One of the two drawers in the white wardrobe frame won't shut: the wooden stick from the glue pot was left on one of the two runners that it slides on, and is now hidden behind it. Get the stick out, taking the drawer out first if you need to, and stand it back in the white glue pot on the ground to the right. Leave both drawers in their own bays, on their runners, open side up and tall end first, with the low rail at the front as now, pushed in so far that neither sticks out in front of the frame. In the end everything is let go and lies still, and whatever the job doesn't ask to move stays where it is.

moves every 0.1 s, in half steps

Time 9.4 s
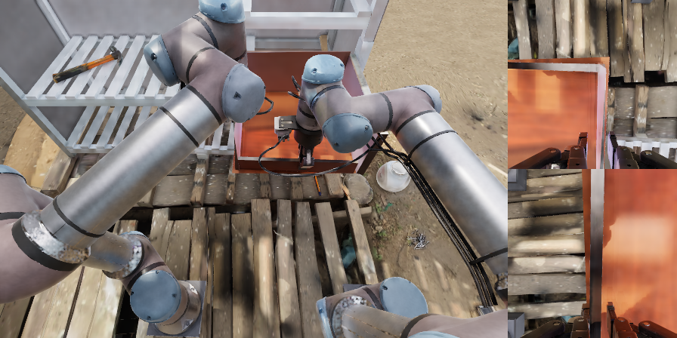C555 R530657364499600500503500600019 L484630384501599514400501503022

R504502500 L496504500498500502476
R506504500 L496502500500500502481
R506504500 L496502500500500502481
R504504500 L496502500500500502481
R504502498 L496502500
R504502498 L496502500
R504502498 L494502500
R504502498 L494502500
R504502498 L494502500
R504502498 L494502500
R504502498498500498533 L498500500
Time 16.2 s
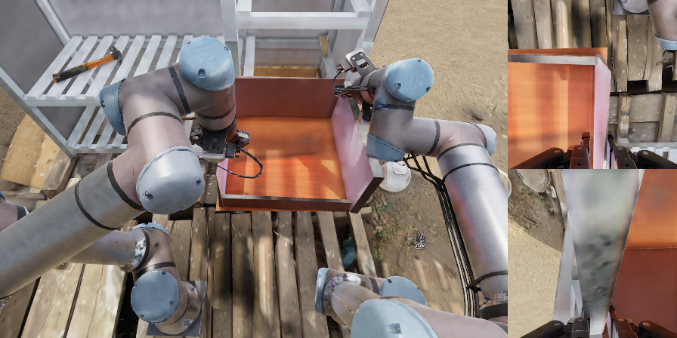C555 R564633410497569573400493503019 L473632355494597525400493503020

R380616474 L377620479
R375626489 L371630491
R372632495 L370636497
R370634499 L368638501
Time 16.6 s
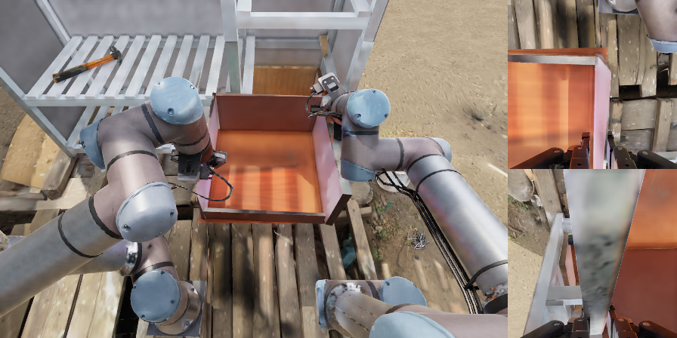C555 R551646408497569573400493502019 L460645353494597525400493503020

R370636499 L368638501
R370636501 L368638503
R370636501 L368638503
R368636501 L366638503
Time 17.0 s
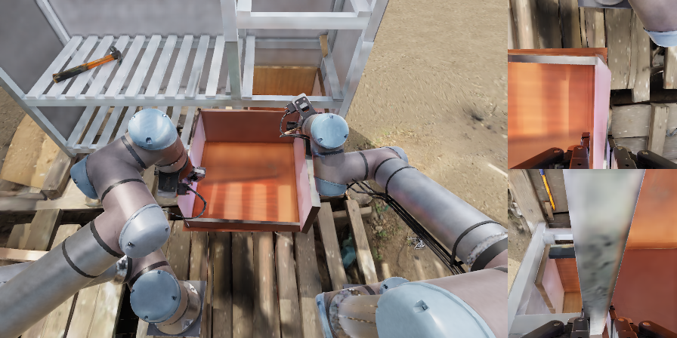C555 R534664409497569573400493503019 L443664353494597525400493503020

R368636499 L366638501
R368636499 L366638501
R368636499 L366638501
R368636499 L368638501
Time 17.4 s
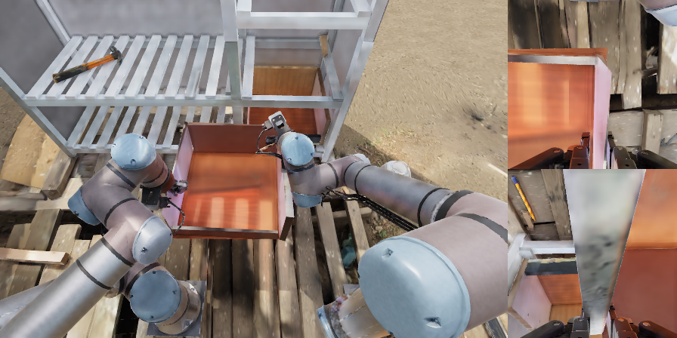C555 R518681409497569573400493503019 L427680354494597525400493503020

R372636501 L372638501
R376634501 L376636501
R392628502 L392630502
R408620501 L408622501
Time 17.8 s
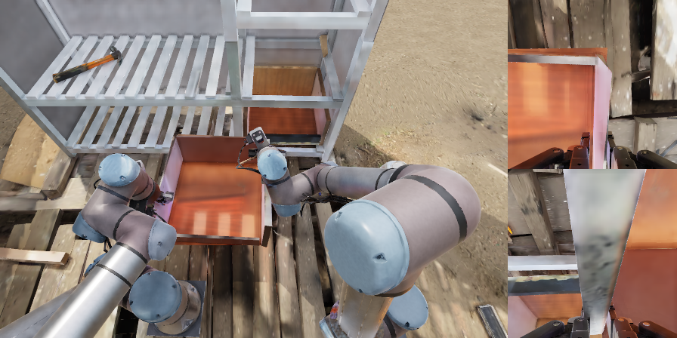C555 R505696409497569573400493503019 L414695354494597525400493503020

R428616500 L430618500
R446614499 L446614499
R460608498 L460610498
R470604500 L472606500
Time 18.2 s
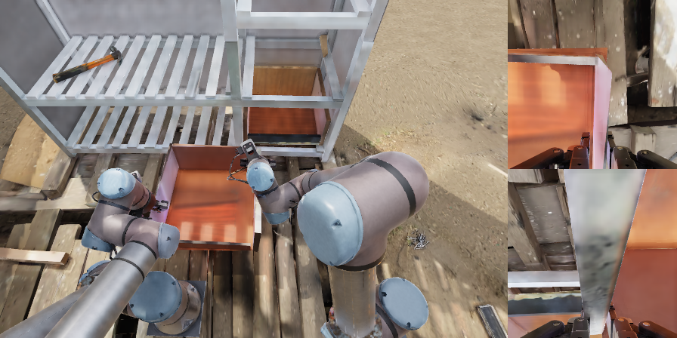C555 R497710409497569573400493503019 L406709354494597525400493503020

R480586499 L480588499
R486568499 L488570501
R492552498 L492552500
R494540500 L496540500
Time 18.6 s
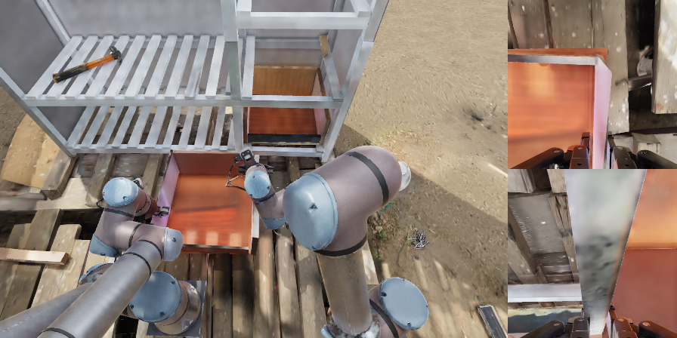C555 R495720409497569573400493503019 L404719354494597525400493503020

R496530500 L498530500
R498522500 L498524500
R498514500 L498516500
R498508500 L500510500
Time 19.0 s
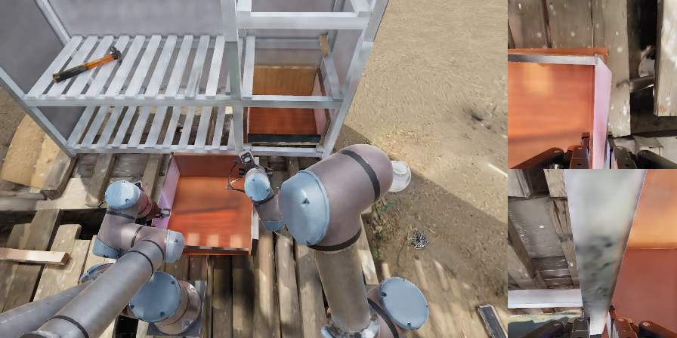C555 R494724409497569573400493503019 L403723354494597525400493503020

L500506500
hold
hold
hold
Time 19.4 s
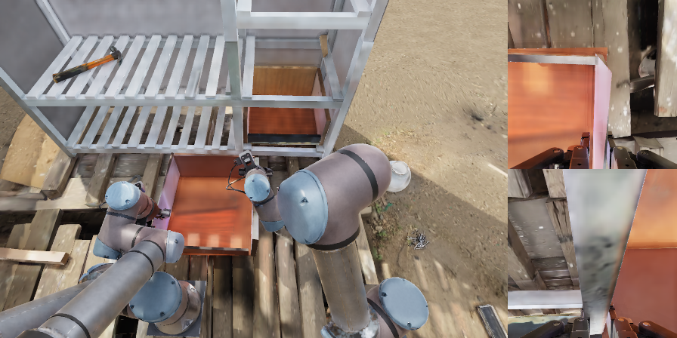C555 R494725409497568573400493503019 L403724354494597525400493503020

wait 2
R500502500 L498504500
R500506500 L498506500
R500508500 L498510500
R500512500 L498512500
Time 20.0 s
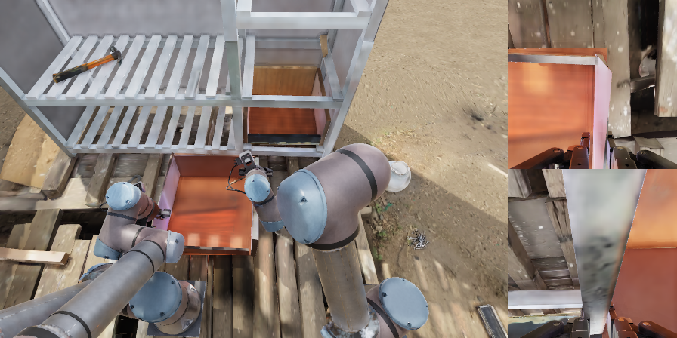C555 R494725409497568573400493503019 L403724354494596526400493503020

R500510498498500500531 L500510500
R500506498498500500531 L500508500
R500504498498500500531 L500504500
R500502498500500500531
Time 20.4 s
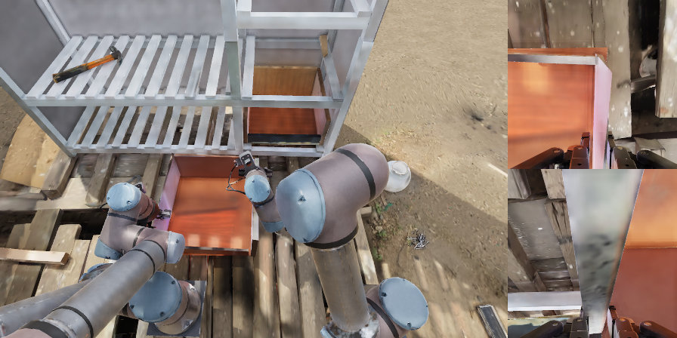C555 R494726409497568573400493503029 L403725354494596526400493503020

R500488498498500498529
R502476496496500496513
R504446492493500490500
R505418490489500485500
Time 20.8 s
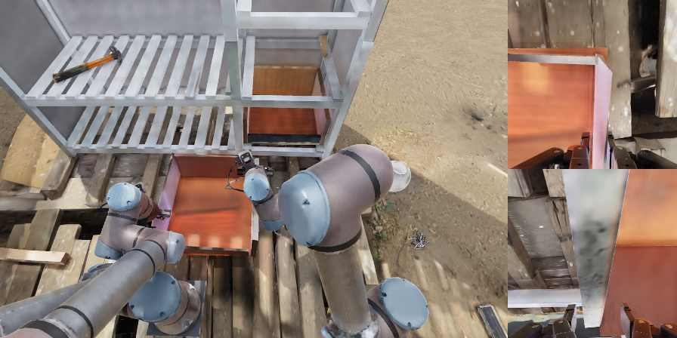C555 R494723409498569572400494503050 L403725354494596526400493503020

R523388489491500474500
R539368488492500466500
R568346490495498452500
R592330491499498442500
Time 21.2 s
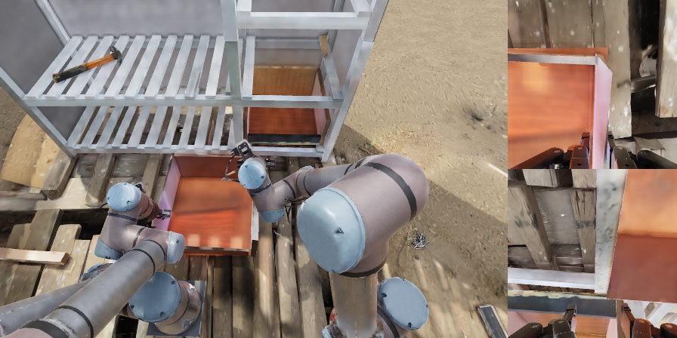C555 R497710408505571570400504503050 L403725354494596526400493503020

R610318500500498434500
R621312508500498430500
R624314529498498432495
R625318547498500434495
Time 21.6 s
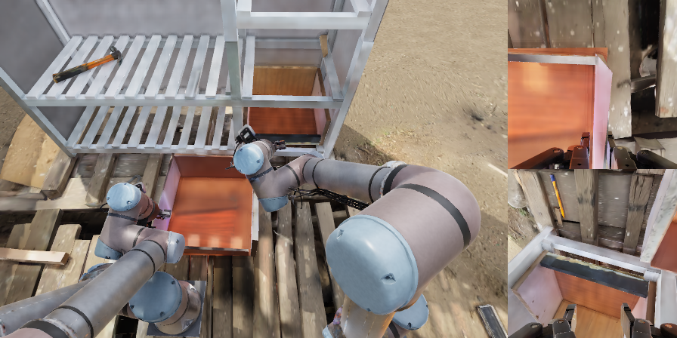C555 R511685410525566571406534502050 L403725354494596526400493503020

R620328572497500438493
R615338592495502442490
R610352612493502446493
R607362626491504450500
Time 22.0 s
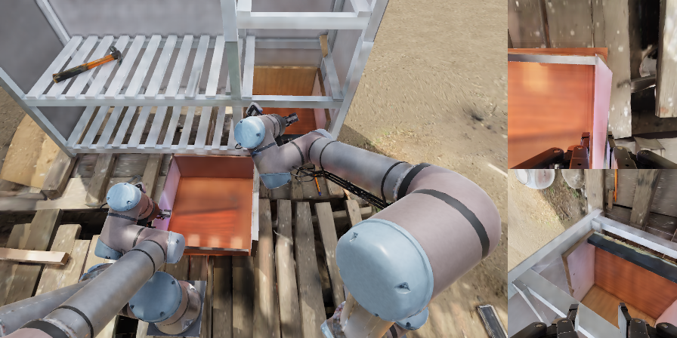C555 R525665420541558570417555502044 L403725354494596526400493503020

R604384641492506458500
R600406653492506464500
R593436659493508472500
R587460664493510480500
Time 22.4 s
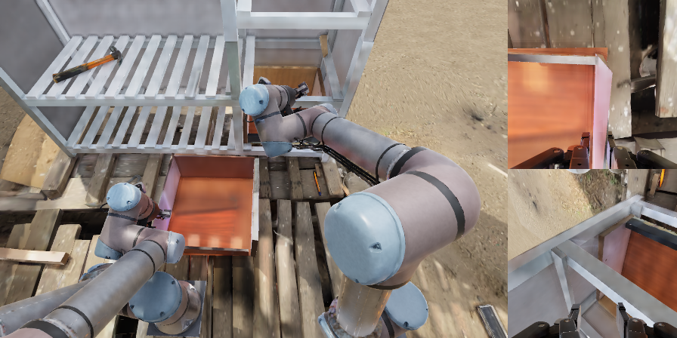C555 R536652438551553568426568502041 L403725354494596526400493503020

R581486666495512486500
R575504668496514492500
R573516668498514494505
R571524670498514496505
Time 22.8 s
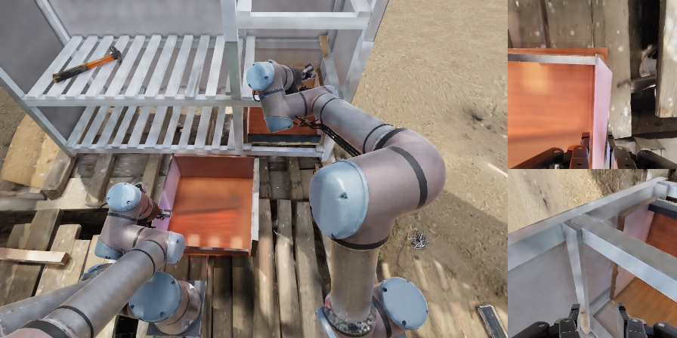C555 R545651458556552564429570506041 L403725354494596526400493503020

R569528667498514498507
R569530663498514498507
R566532655498512500508
R564534649498512500505
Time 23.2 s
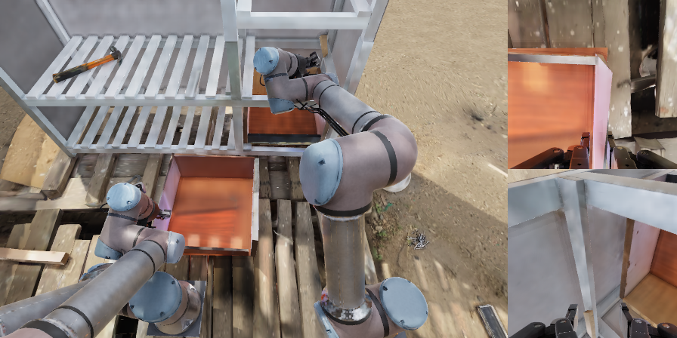C555 R552653476560551562430571509047 L403725354494596526400493503020

R562536643498512500508
R562536639498512500506
R561536637498510500508
R561536635498510500506
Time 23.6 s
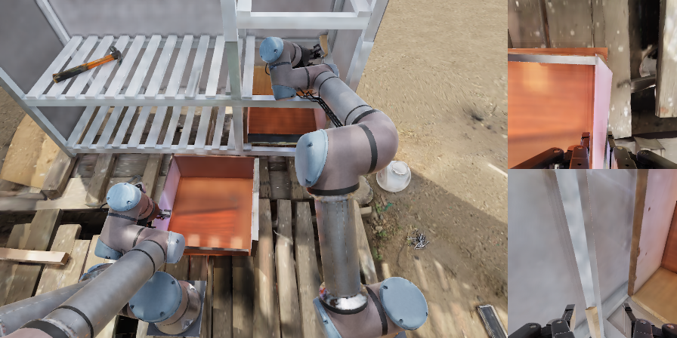C555 R560657495563551558430571513053 L403725354494596526400493503020

R555534623498510500506
R548532610498508498500
R543530598498508498500
R539528588498506498500
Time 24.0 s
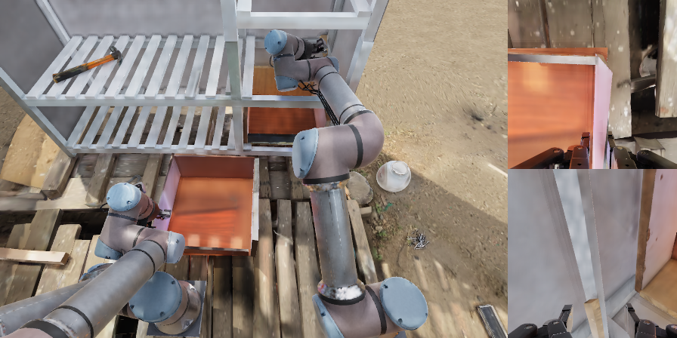C555 R565660508565551556431571515058 L403725354494596526400493503020

R532526576498506500500
R527524565
R520518545
R516514529
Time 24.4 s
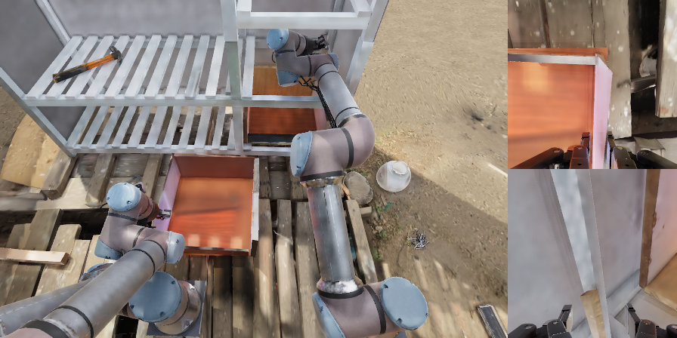C555 R568662517566551555431571517058 L403725354494596526400493503020

R511512515
R506510508
R504508504
R504508502
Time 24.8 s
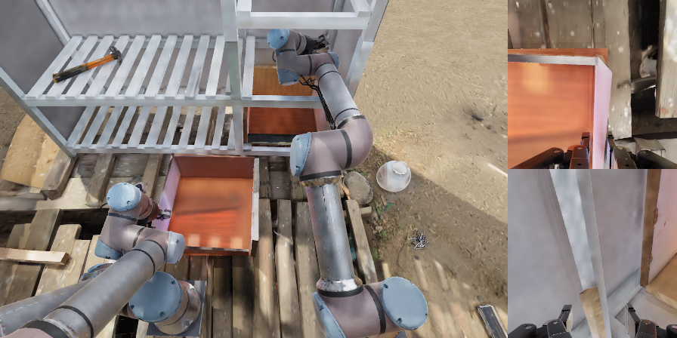C555 R569663519566551555431571517058 L403725354494597525400493503020

R504508500
R504506500
hold
hold
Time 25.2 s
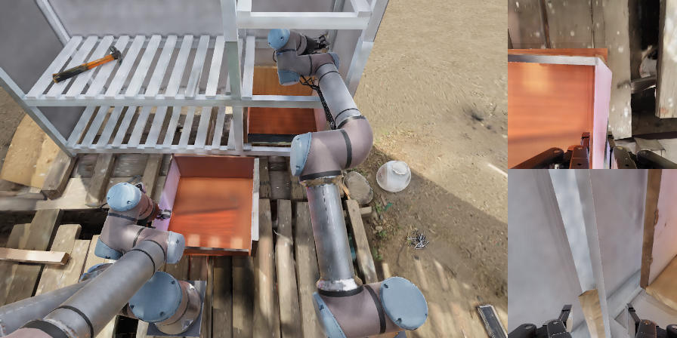C555 R569663519566552554431571516058 L403725354494597525400493503020

hold
hold
hold
R498496500
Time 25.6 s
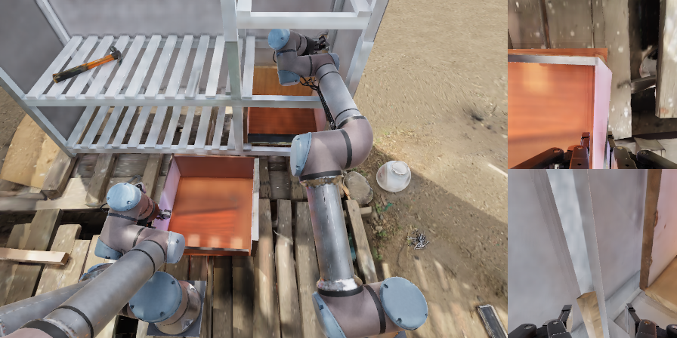C555 R569664519566552554431571516058 L403725354494597525400493503020

R498496500
R498494500
R498494500
R498496500
R498496500
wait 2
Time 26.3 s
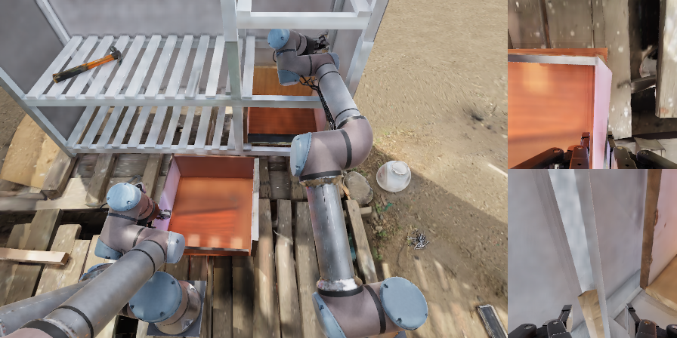C555 R569663519566552554431571516058 L403725354494597525400493503020

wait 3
R506508504
R510514507498500498500
R517520513
R523530517
R523530517
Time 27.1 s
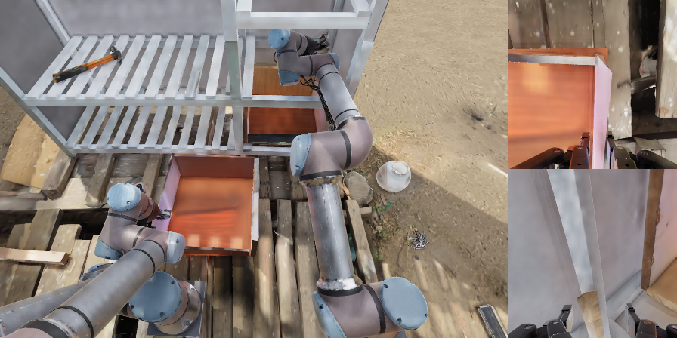C555 R570665520567552554432571516058 L403725354494597525400493503020

R521526515
R513518509500500500492
R504510506500500500492
R498502500500500500483
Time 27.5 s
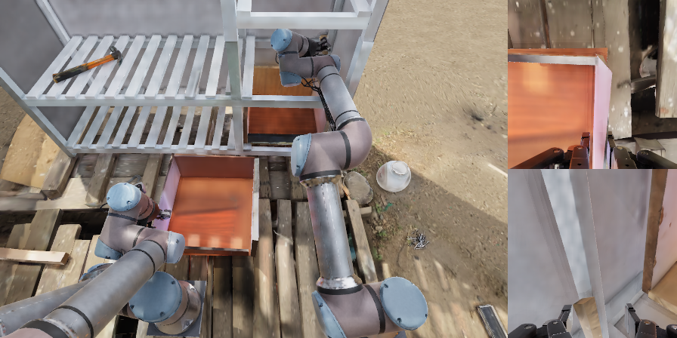C555 R572667521567552554432571516058 L403725354494597525400493503020

R492496498500500500483
R488494497500500500478
R486490497500500500482
R484488497500500500478
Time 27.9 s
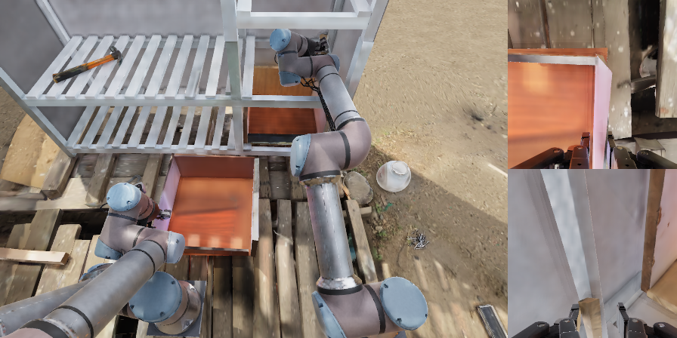C555 R571666521567552554432571516039 L403725354494597525400493503020

R486486497500500500483
R486486497500500500480
R488488497500500500485
R490492499500500500472
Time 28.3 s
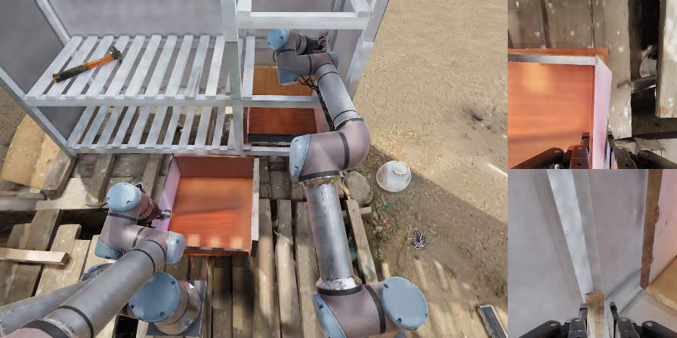C555 R569664520567551554432571516023 L403725354494597525400493503020

R494496498500500500476
R496500500500500500479
R498502500500500500483
R500504500500500500490
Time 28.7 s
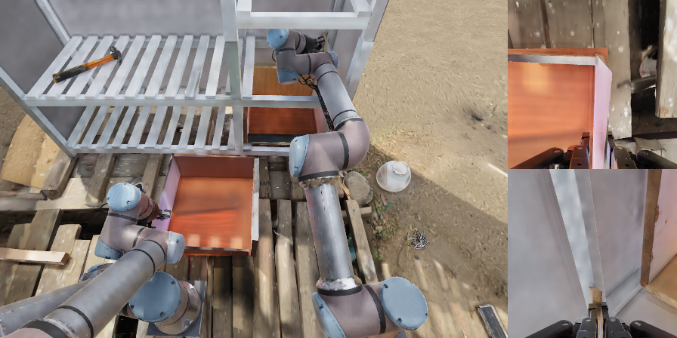C555 R569663520567551554432571516006 L403725354494597525400493503020

R500506500498500500494
R500506500498500500495
R500506500498500500495
R500506500
R500506500
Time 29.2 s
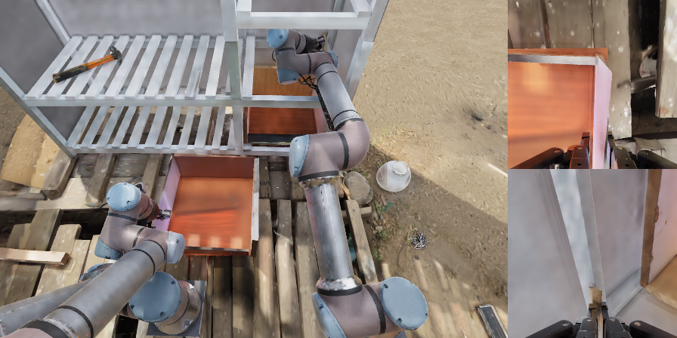C555 R569663520567551554432571516006 L403725354494597525400493503020

R500506502
R500506502
R500506502
R500506500
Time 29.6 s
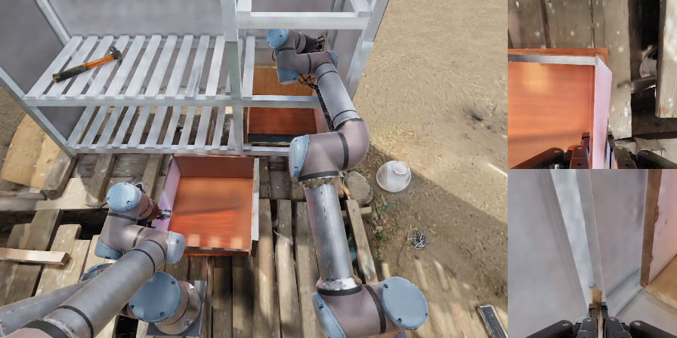C555 R569663520567552554432571516005 L403725354494597525400493503020

R500506500
R500506500
R500504500
R500504500
R500504500
R500504500
R502504502500500500514
R504504504500500500506
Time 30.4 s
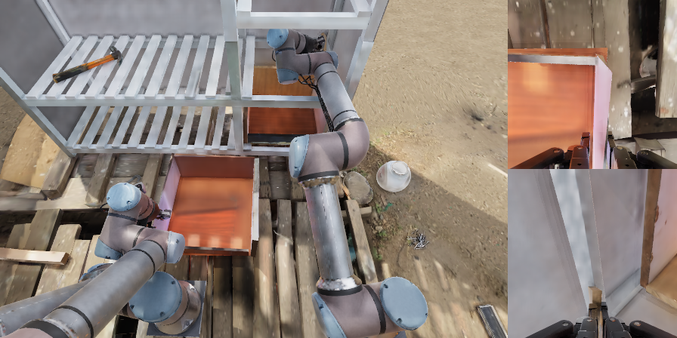C555 R569663520567551554432571516005 L403725354494597525400493503020

R506504504500500500514
R508504504500500500514
R512504503500500500521
R514498503500500500513
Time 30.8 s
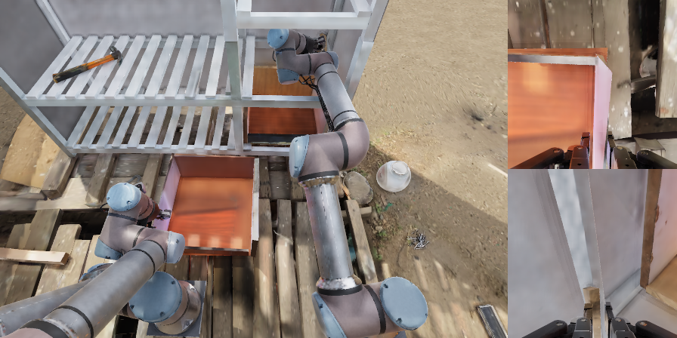C555 R569664521567552554432571516017 L403725354494597525400493503020

R518500505500500500525
R518498505500500500521
R516498505500500500516
R512498503500500500511
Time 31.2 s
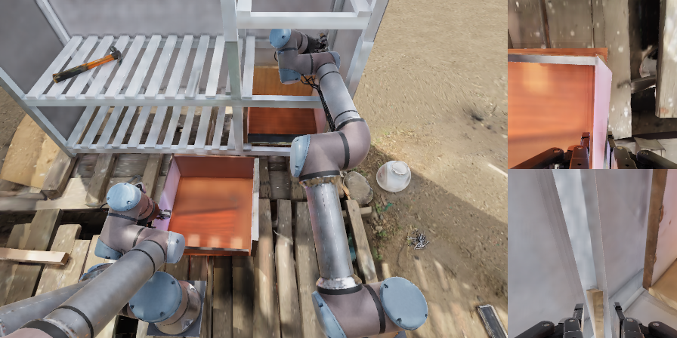C555 R571664521567552554432571516037 L403725354494597525400493503020

R508498502500500500506
R504498502
hold
hold
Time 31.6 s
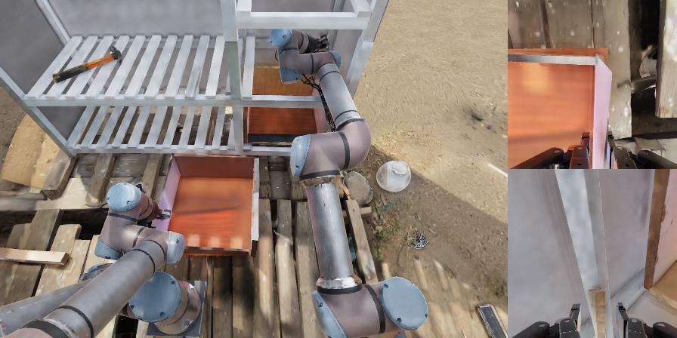C555 R572664521567552554432571516040 L403725354494597525400493503020

hold
hold
R508510502502500500508
R512520503502500500508
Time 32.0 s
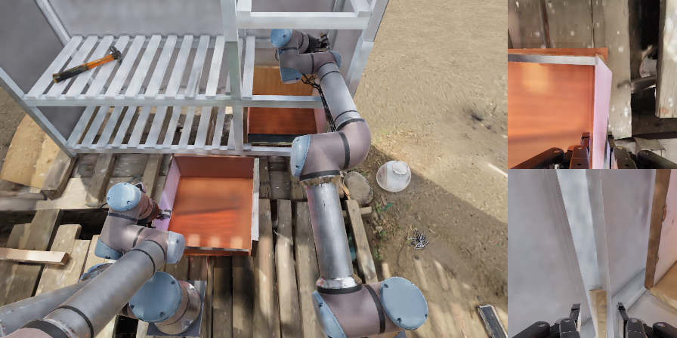C555 R572664521567552554432571516040 L403725354494597525400493503020

R514526503502500500508
R512526503502500500508
R508520502502500500505
R504516502
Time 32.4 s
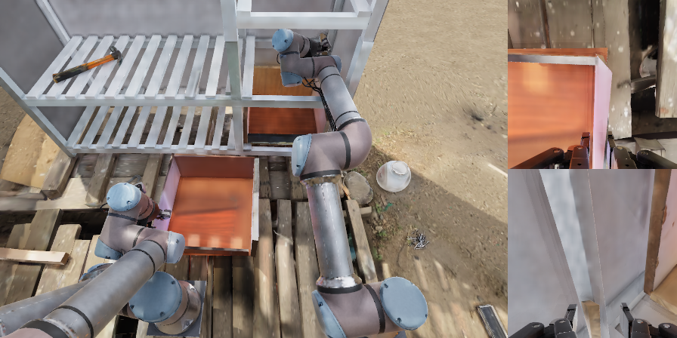C555 R574668522567551554432571516048 L403725354494597525400493503020

R502512500
R500510500
R500506500
hold
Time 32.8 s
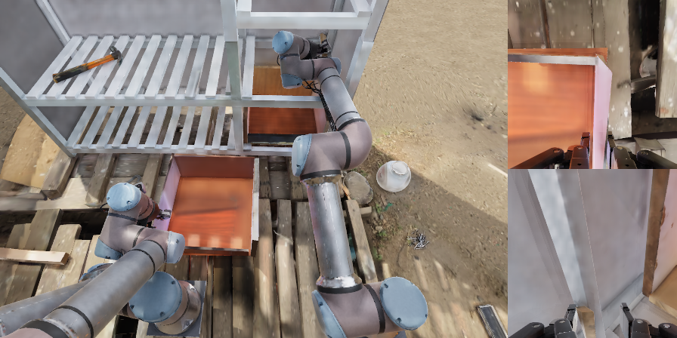C555 R574669522567551554432571516048 L403725354494597525400493503020

hold
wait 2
R498496498500500502493
R494492496500500502493
R492488496500500502485
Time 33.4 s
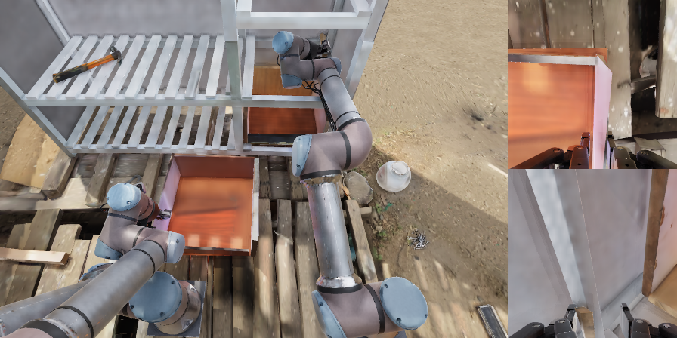C555 R574669522567551554432571516047 L403725354494597525400493503020

R488486495500500500485
R486484495500500500480
R482486495500500500484
R480484497500500500480
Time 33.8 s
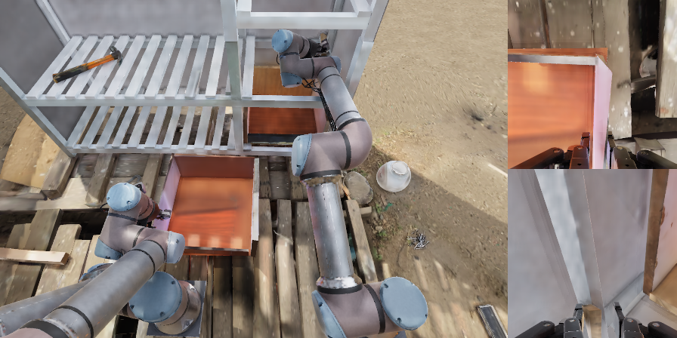C555 R573668521567551554432571517033 L403725354494597525400493503020

R480486497500500500484
R484486497500500500480
R486488497500500500485
R490492499500500500478
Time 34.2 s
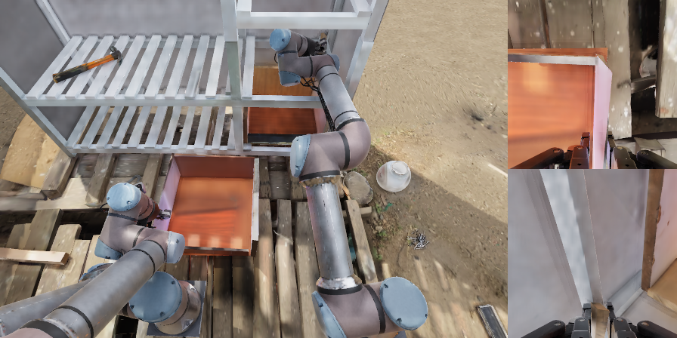C555 R571666521567551554432571517018 L403725354494597525400493503020

R492494498500500500483
R494496498500500500485
R496498500500500500485
R498500500500500500485
hold
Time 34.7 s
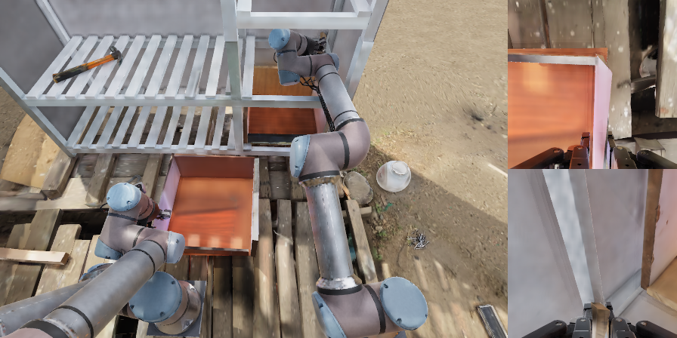C555 R570665521567551554432571517016 L403725354494597525400493503020

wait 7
R494492494
R489486491
R483478477
R476466467
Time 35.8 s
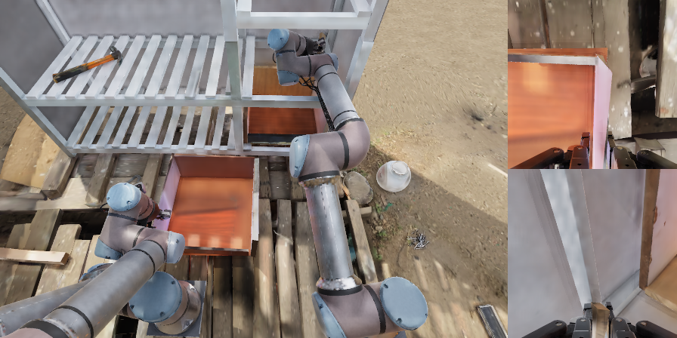C555 R569665520567552554432571516016 L403725354494597525400493503020

R469464444500496500490
R464462422
R457464402500492500490
R454464386500492500490
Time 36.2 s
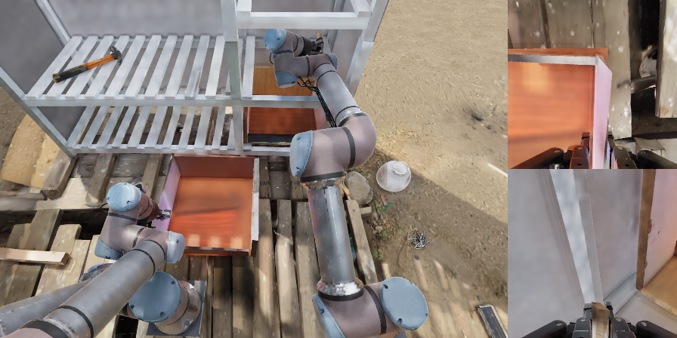C555 R565661512566552555431571515015 L403725354494597525400493503020

R449466367500490500490
R444468353502490500490
R441470341502488500490
R439472335502488500490
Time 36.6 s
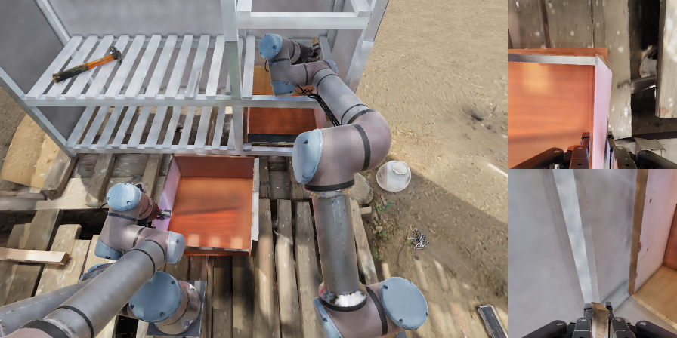C555 R559658498564552557431571513015 L403725354494597525400493503020

R439472329500488500490
R439472325500488500490
R438472319500486500490
R438472313500486500487
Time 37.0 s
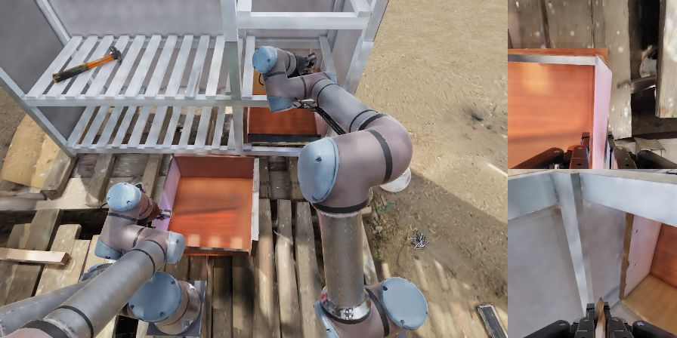C555 R551654475560552561430571509010 L403725354494597525400493503020

R438472309500484500490
R438472307502484500491
R443472305500486502491
R451474302500490504491
